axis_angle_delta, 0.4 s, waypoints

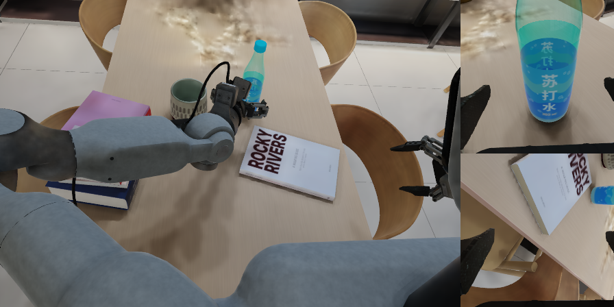R 357 -259 127, 46 59 -66, 53 40 74, 100. L 624 45 87, 83 -37 -42, -41 -91 0, 100. Camera -25 193 693, 59 -12 -79, -7 -99 10

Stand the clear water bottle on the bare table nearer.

right position: -0.4 -0.1 -0.4; rotation: -0.45 0.88 0.12 0.9; gripper: 10.0
left position: -4.7 1.7 4.0; rotation: -0.55 0.23 -0.80 0.6; gripper: 10.0
